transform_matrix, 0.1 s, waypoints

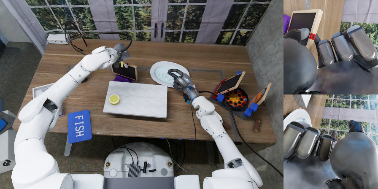R 620 -176 157, 36 92 13, -73 19 65, 36, tips -57 -137 237, -57 -185 236, -25 -143 134, -4 -144 128, 9 -151 122. L 692 116 160, 33 51 -79, 89 -45 8, 8, tips -75 150 218, -74 165 219, -40 140 131, -21 144 128, -4 149 121. Camera -2 -2 986, 50 -2 -86, -1 -100 1
right matrix: -0.579 -0.733 0.357 0.620 0.330 0.189 0.925 -0.176 -0.745 0.653 0.132 0.157; gripper: 0.036; thumb: -0.057 -0.137 0.237; index: -0.057 -0.185 0.236; middle: -0.025 -0.143 0.134; ring: -0.004 -0.144 0.128; little: 0.009 -0.151 0.122
left matrix: 0.317 0.889 0.331 0.692 0.732 -0.451 0.510 0.116 0.603 0.081 -0.794 0.160; gripper: 0.008; thumb: -0.075 0.150 0.218; index: -0.074 0.165 0.219; middle: -0.040 0.140 0.131; ring: -0.021 0.144 0.128; little: -0.004 0.149 0.121

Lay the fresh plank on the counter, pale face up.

right matrix: -0.677 -0.692 0.249 0.584 0.297 0.053 0.954 -0.161 -0.673 0.720 0.169 0.175
left matrix: 0.309 0.894 0.325 0.679 0.813 -0.425 0.398 0.100 0.494 0.141 -0.858 0.211; gripper: 0.000; index: -0.074 0.164 0.218
